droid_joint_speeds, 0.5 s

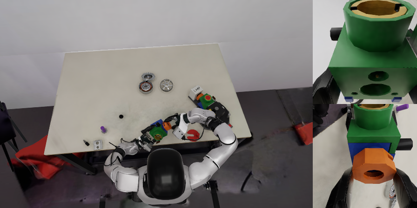R joints -88 -68 94 10 21 -47 38, 283 -50 156, 4 75 -66, 44 58 69, 50. L joints -30 34 -54 38 28 -67 40, 269 8 116, 42 -81 40, -44 -57 -69, 63. Camera -100 35 1049, 49 -3 -87, -5 -100 0

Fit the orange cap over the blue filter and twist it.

[0.00, 0.01, 0.00, -0.02, -0.02, 0.03, -0.02, 0.56, 0.00, 0.00, 0.00, 0.00, 0.00, 0.00, 0.00, 0.40]
